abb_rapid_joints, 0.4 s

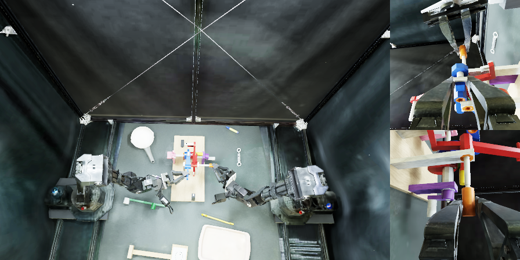R joints 5 10 59 -127 70 80, 135 -99 133, 69 71 -12, 16 1 99, 15. L joints 8 20 55 -8 -76 98, 97 24 140, 25 -97 2, 8 0 -100, 13. Camera -218 11 1249, 43 -1 -90, 2 -100 2
T_ROB_R: MoveAbsJ [4.6,10.2,58.9,-126.7,70.4,80.3], vmax, fine, tool0;
T_ROB_R: g_MoveTo 15.3;
T_ROB_L: MoveAbsJ [7.5,19.8,55.2,-7.7,-76.3,97.6], vmax, fine, tool0;
T_ROB_L: g_MoveTo 12.7;

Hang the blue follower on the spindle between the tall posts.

T_ROB_R: g_MoveTo 0.0;
T_ROB_L: MoveAbsJ [6.4,19.6,55.1,-9.7,-76.2,98.3], vmax, fine, tool0;
T_ROB_L: g_MoveTo 0.0;
